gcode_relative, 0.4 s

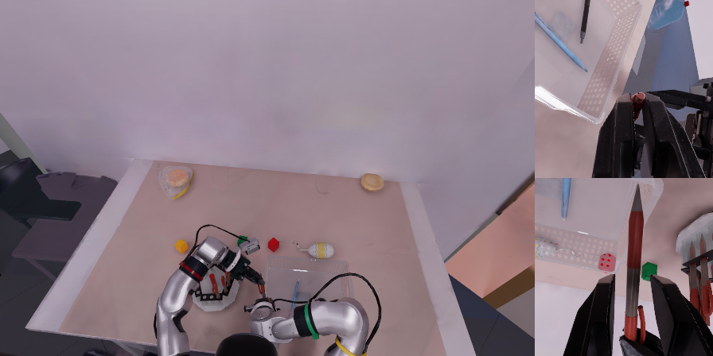R 249 -14 160, 59 1 -81, -20 97 -12, 26. L 295 0 194, -26 -80 -53, -62 -28 73, 7. Camera -46 -31 991, 68 3 -73, 6 -100 1

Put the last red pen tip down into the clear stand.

T1 G91 G1 X-15.9 Y-1.7 Z24.7 A-0.1 B-0.1 C0.1 S26.7
T2 G91 G1 X0.0 Y0.0 Z0.0 A0.0 B0.0 C0.0 S0.0
